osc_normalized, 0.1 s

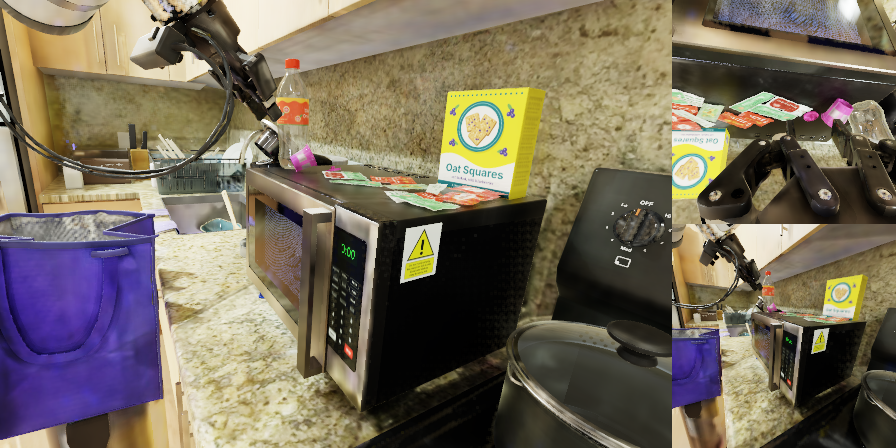R 681 21 402, 67 -6 -74, 11 99 1, 42. Camera 322 -461 391, 72 63 -28, 67 -74 7

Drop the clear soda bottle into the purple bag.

[0.054, 0.092, 0.094, -0.002, -0.015, 0.043, -0.25]
